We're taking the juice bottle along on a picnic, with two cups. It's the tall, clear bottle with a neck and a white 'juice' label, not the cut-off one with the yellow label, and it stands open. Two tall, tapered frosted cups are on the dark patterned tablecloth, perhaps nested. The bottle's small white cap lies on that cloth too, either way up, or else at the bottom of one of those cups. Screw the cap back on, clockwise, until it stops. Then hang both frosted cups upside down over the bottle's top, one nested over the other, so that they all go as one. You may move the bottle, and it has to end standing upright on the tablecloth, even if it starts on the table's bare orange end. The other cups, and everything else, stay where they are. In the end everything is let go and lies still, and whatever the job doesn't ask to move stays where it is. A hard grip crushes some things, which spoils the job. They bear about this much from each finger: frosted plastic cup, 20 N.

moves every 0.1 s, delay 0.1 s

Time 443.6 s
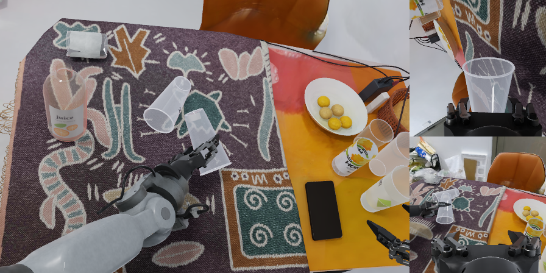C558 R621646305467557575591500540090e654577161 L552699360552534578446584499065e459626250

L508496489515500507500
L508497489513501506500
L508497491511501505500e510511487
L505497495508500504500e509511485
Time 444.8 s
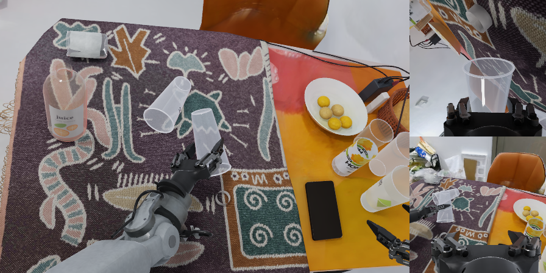C558 R621646305467557575591500540090e654577161 L552695360549520585435573520065e465632244

L497493513
L501496506e504503497
L502497503e504504496
L503499500
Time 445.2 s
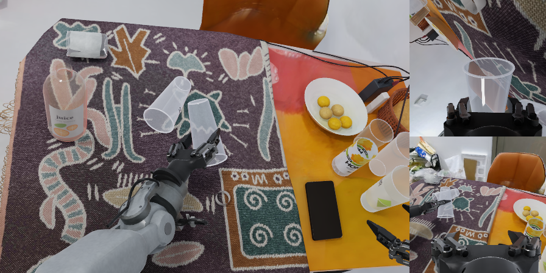C558 R621646305467557575591500540090e654577161 L550694364549520585435573520065e465632245

L503499500
L504498500
L504498500
L502498500
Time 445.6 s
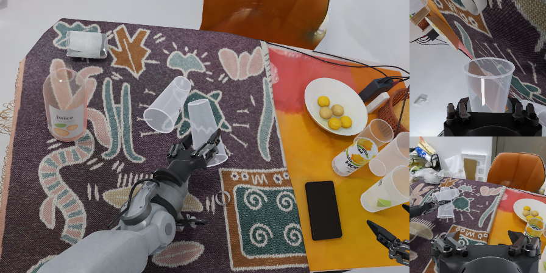C558 R621646305467557575591500540090e654577161 L550694364549520585435573520065e465632244

hold
hold
L497492504497499497500
L494485507494497495500
L473485496487492490500
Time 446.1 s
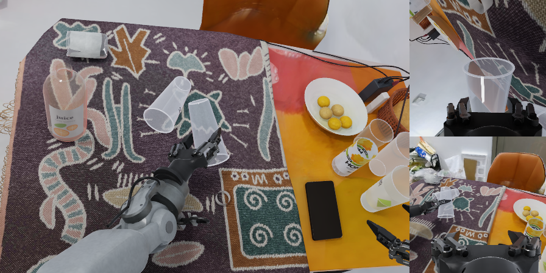C558 R621646305467557575591500540090e654577161 L549692365548522585437576515065e462631241

L456489483481489485500
L448499469480487483500
L451503464480486483500
L452509461480484483500
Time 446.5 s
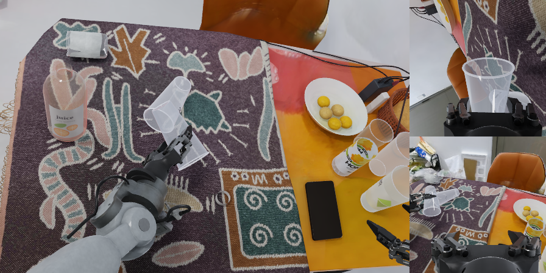C558 R621646305467557575591500540090e654577161 L531692356539535585455588485065e452629231

L451508464481483483500e479493455
L462517470486488488500
L469523478492492493500
L482526487496496497500
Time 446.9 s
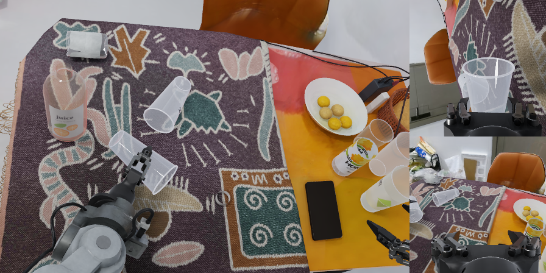C558 R621646305467557575591500540090e654577161 L515698342531547583480588458065e445627216

L490527494
L497520498
L500516498
L500509498
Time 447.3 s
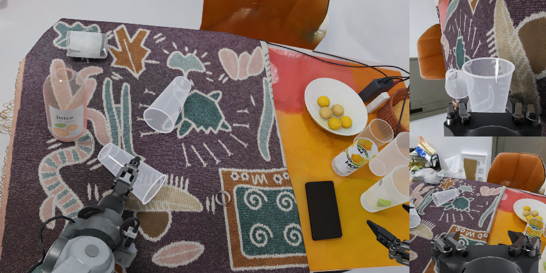C558 R621646305467557575591500540090e654577161 L511706340530547583483588456065e446628214

L499508497
L499508496
L499508496
L499508496
L499508496
L499507496
L499507496
L499508496
L499508496
L499507496
L499507496
L499508496
L498502496496500502500
L498497495493500505500
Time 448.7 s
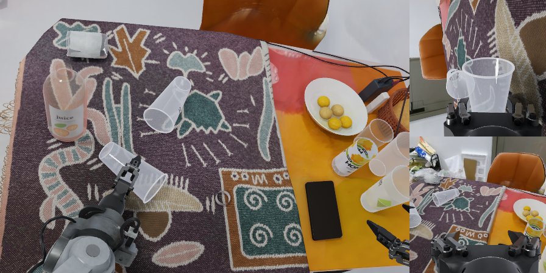C558 R621646305467557575591500540090e654577161 L511706341530547583483588456065e446628215

L498498495486502510500
L500499497482503514500
L500499499478504518500
L501500499475504520500
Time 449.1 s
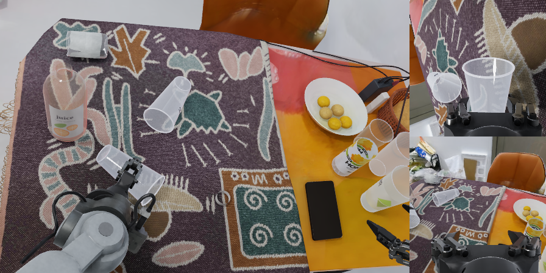C558 R621646305467557575591500540090e654577161 L510707338521570568468571437065e444625223

L502500501477504519500
L502500503479504518500
L498503502483503515500
L499503504487502511500
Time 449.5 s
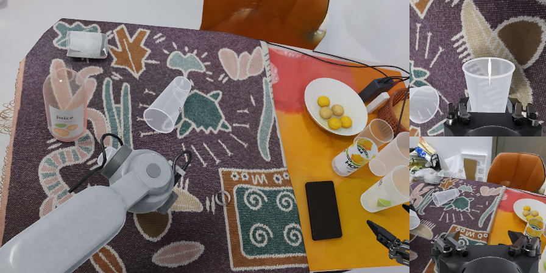C558 R621646305467557575591500540090e654577161 L510708336503593538451534420065e450624243

L497505501492501506500
L499503502
L497503498
L498503498
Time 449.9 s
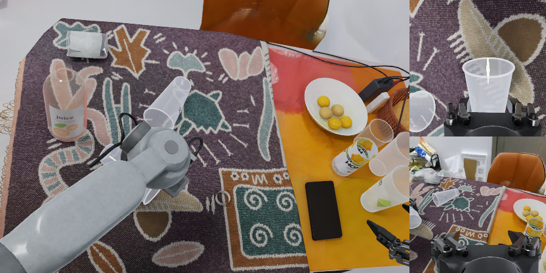C558 R621646305467557575591500540090e654577161 L510708337497596529447523418065e455623251

L499502499
L499502499
L498502498
L498502498
L499502499
L499502499
L498502498
L498502498
L499502499
L499502498
L498502498
L498501498500500500525
L499501498500500500525
L499493496500500500518
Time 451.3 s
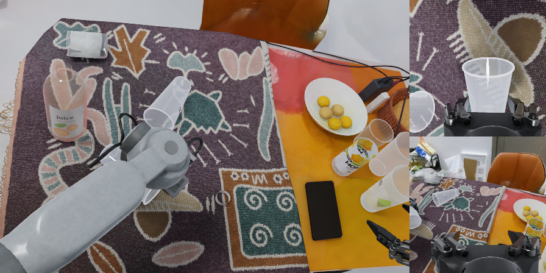C558 R621646305467557575591500540090e654577161 L509709337497596529447523418084e454623251

L500485494500500500505
L503469490
L505455487
L521455488500494489500e485490500
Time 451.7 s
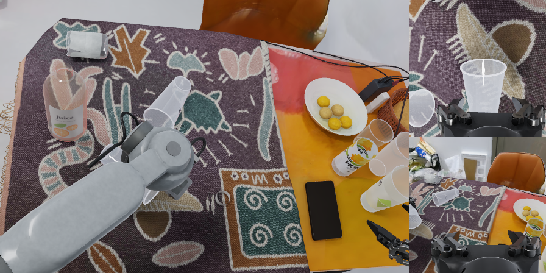C558 R621646305467557575591500540090e654577161 L510701333497596528448522418089e452622250

L534462486499487479500e488496493
L537479490496482474495
L541494491493480469495
L540504491489479468491
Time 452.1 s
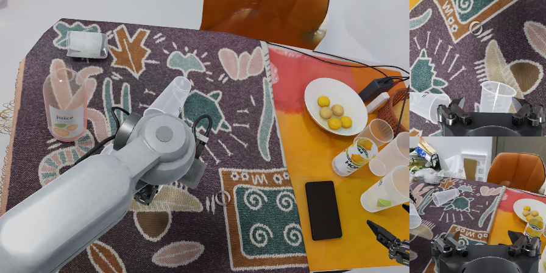C558 R621646305467557575591500540090e654577161 L525688329522594527475532409087e450623246

L539507492486479469491
L538510494482480470491
L538513494480481470491
L536521498484486478491
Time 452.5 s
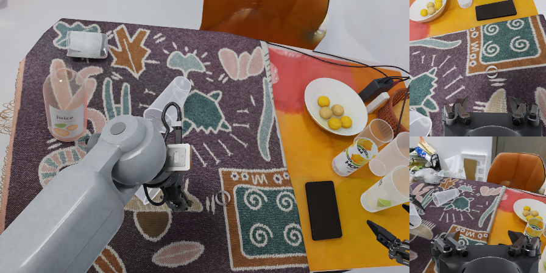C558 R621646305467557575591500540090e654577161 L545690327561576520519511402074e461633235

L535529498488491486491
L526524500493496493491
L513520500497499499491
L504510501500500500492
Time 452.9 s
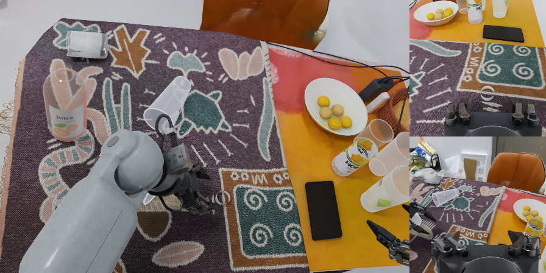C558 R621646305467557575591500540090e654577161 L556699327569570518527498404062e471637234

L503503500500500500494
hold
hold
hold
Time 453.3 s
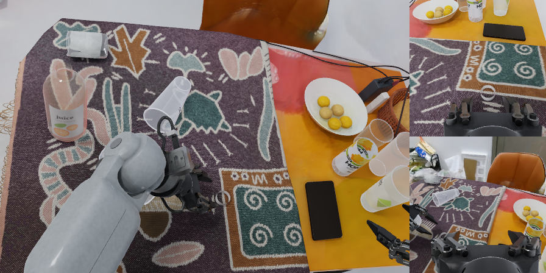C558 R621646305467557575591500540090e654577161 L556700327569570518527498404057e472638235

hold
L504505501
L507509501
L514517502
L518523504
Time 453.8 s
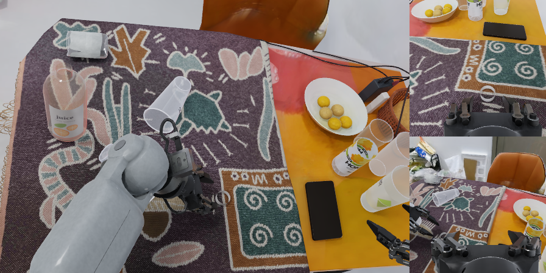C558 R621646305467557575591500540090e654577161 L559703328569570518527498404057e474638236

L517522503e508498513
L512519503e503496513
L506514502
L505510500
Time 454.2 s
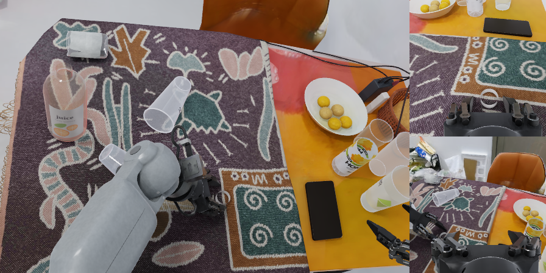C558 R621646305467557575591500540090e654577161 L565710329569570518527498404057e478638239

L503504501500500500460
L500503500500500500460
L498503498500500501460
L498503498500500501470e496498502
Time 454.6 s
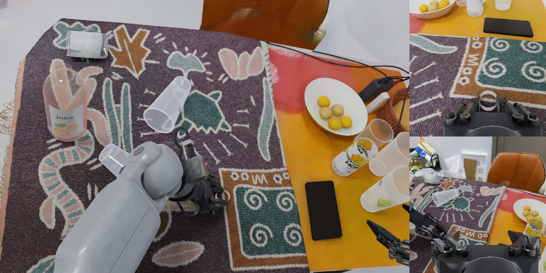C558 R621646305467557575591500540090e654577161 L566711330570569518527498404031e479637240

L498502499500500501470e496498502
L496503499499500501470
L496503499
L497503499
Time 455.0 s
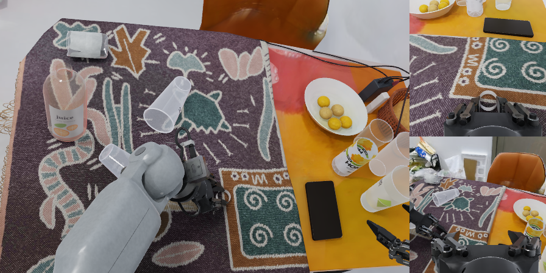C558 R621646305467557575591500540090e655576161 L567711330569570518527498404031e478637241

L497503499
L497503499
L497503499
L497503499
L497502499
L497502499
L497502499
L497502499
L497502499
L498502499
L498502499
L498502499
L498502499
L498502499
L498502499
L498502499
L498502499
L498502499
L498502499
R503501500500500499500e503498501 L498502499
R511502502500498495500e510490505 L498502499
R522503504501496490500e521480511 L499502499
R530503508502493485500e530471518 L499502499
R533503512503490482500e537464527 L498502499
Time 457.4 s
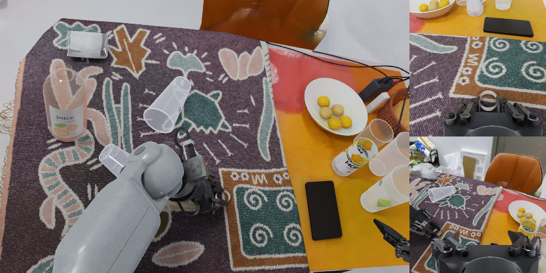C558 R629646308470559575589488545090e662569166 L566711330569570518527498404031e478637241

R530499520504487481500e542459538 L498502499
R521497527505483481500e545457550 L499502499
R505495535507479482500e544460562 L499502499
R487496540508476485500e541466572 L498502499
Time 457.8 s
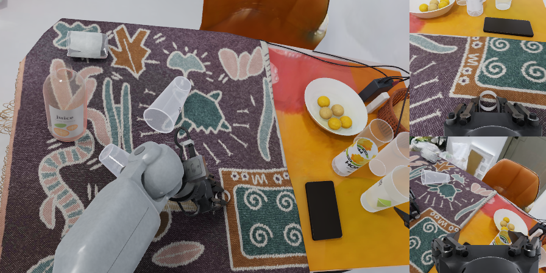C558 R637643318470559575574464557090e675556181 L566711330569570518527498404031e478637241

R464498543509473490500e537475581 L498502499
R443501542510472496500e530487588 L499502499
R424504535510471501500e522500590 L499502499
R410507525509472506500e514514588 L498502499
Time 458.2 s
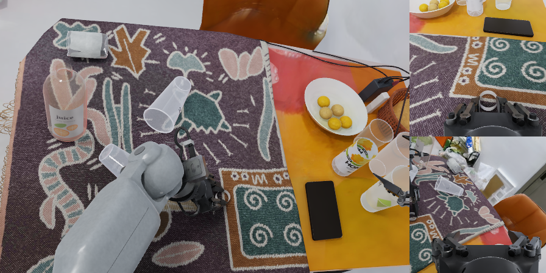C558 R617640337445549568542445572090e687549215 L566711330569570518527498404031e478637241

R402507515508474511500e506528582 L498502499
R400506504506477516500e499539574 L499502499
R404502496505480518500e493546563 L499502499
R412499490504484519500e488550551 L498502499
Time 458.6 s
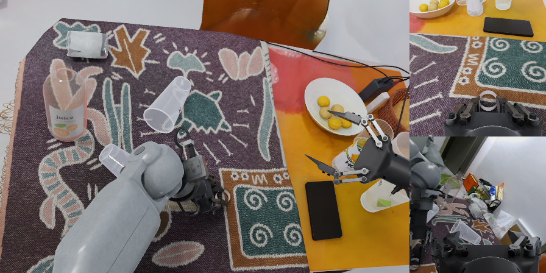C558 R583640339420531552529444577090e688558242 L566711330569570518527498404031e478637241

R423496486502488520500e485551539 L498502499
R437496484501491519500e484547528 L499502499
R452495487501493515500e485540519 L499502499
R466496491500495511500e488530512 L498502499
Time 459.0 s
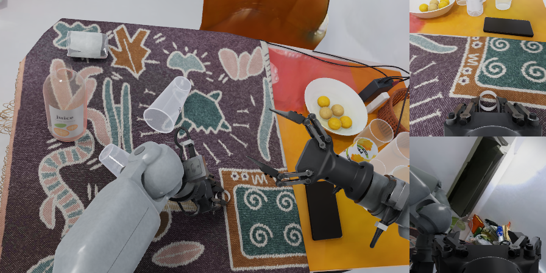C558 R553637333407504538531449581090e682577256 L566711330569570518527498404031e478637241

R481497495500498507500e492519506 L498502499
R492500498500500503500e497508502 L499502499
R498500500 L499502499
L498502499
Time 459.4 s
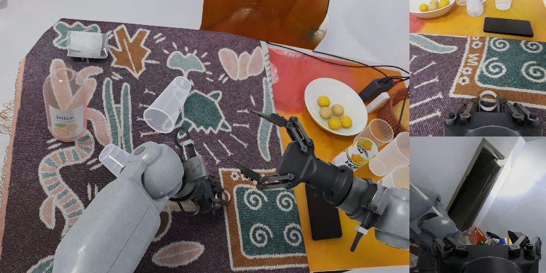C558 R549636332407498536533452581090e679583259 L566711330569570518527498404031e478637241

L498502499
L499502499
L499502499
L498502499
L498502499
L499502499
L499502499
L498502499
L498502499
L499502499
L499502499
L498494499
L498486499
L499468501499498495490
L501449504498495489490
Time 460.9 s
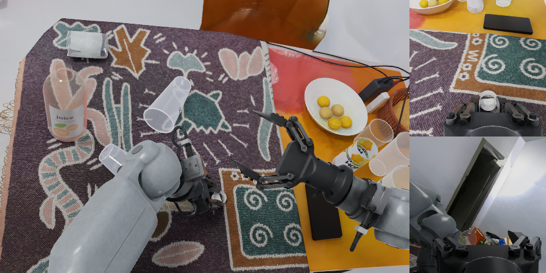C558 R549636332407498536533452581090e679583259 L564707328570570517529495404031e475637238

L493438508492487478490e482501482
L488433508487482469490e486504473
L479438508484483468490
L480437508483485466490
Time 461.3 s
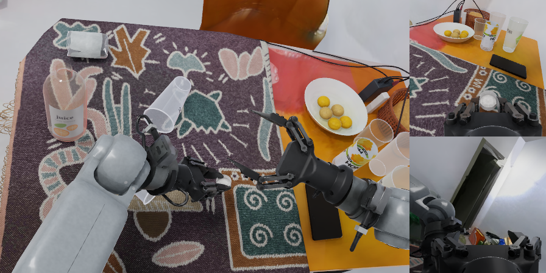C558 R549636332407498536533452581090e679583259 L560686330585547523540470414031e471638232

L478437510482488466490
L478439509481490466490
L479438510480493465490e500500498
L478439508480497465490e497499502
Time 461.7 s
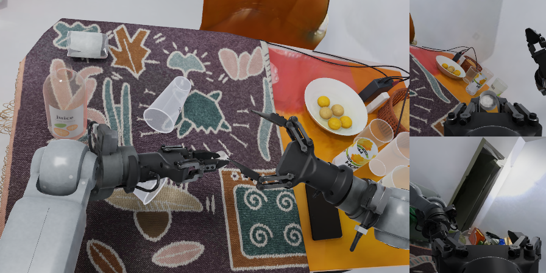C558 R549636332407498536533452581090e679583259 L550660332595507530526430434031e472640225

L478447508482501469490
L480448509484501470490
L488461507489501478490e478491510
L494480502494503489490e475489510
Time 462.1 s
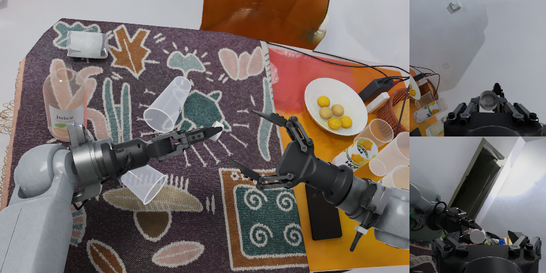C558 R549636332407498536533452581090e679583259 L540638335590471533488412455031e470639227

L500490501498502495490
L502494502
L502495502
L502494502
